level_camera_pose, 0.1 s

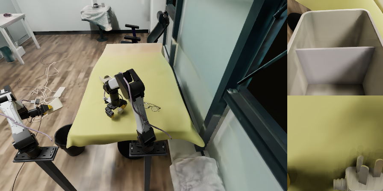R -184 793 719, 1 100 -1, 63 0 77, 93. L -749 883 837, 71 25 66, 59 -72 -36, 86. Camera 815, 0 66 75, 100 0 0
R454698430501600499563500577093 L313721459571525566559428464086

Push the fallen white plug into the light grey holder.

R450700423502600499563500578094 L321703459573528562568462437060
